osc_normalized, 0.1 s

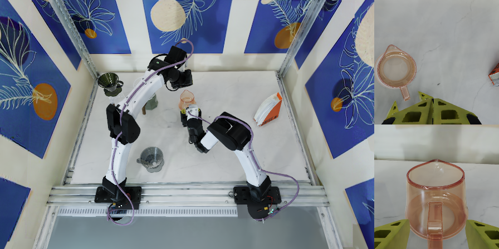R 423 -12 68, 98 15 -14, 15 -99 -1, 50. L 460 -10 233, 43 -43 -79, -12 -90 43, 0. Camera -207 -15 950, 52 2 -85, 0 -100 -2

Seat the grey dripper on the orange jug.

[0.000, 0.001, -0.005, 0.000, 0.000, 0.000, 0.01, 0.002, 0.000, 0.004, 0.000, 0.000, 0.000, 1.00]
